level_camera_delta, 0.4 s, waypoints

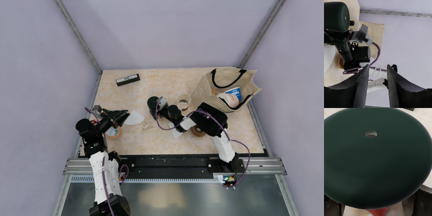R -79 807 466, -76 13 64, 65 -1 76, 76. L -205 610 326, 59 5 81, 0 -100 7, 29. Camera 854, -3 87 50, 100 3 0

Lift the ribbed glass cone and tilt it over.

R501505498499500499511 L499500501500500500501
